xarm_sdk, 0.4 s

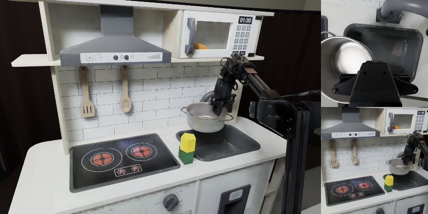R 354 -136 109, 14 8 -99, 5 -100 -7, 6. Camera -102 288 355, 83 -40 -38, -42 -91 4
arm.set_servo_cartesian([354.4, -136.4, 109.2, -175.8, -8.2, 2.4])
arm.set_gripper_position(106)

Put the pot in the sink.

arm.set_servo_cartesian([361.6, -187.4, 27.6, -175.4, -9.7, 6.0])
arm.set_gripper_position(0)
